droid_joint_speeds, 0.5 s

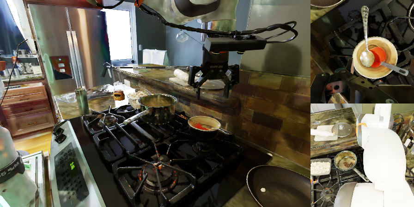R joints -8 15 -16 -98 1 114 -84, 586 -256 226, -1 -5 -100, -86 51 -2, 88. Camera 170 -539 394, 53 77 -36, 82 -57 -1

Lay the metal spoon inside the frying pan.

[-0.03, 0.09, 0.00, 0.09, 0.02, -0.01, -0.13, 0.01]
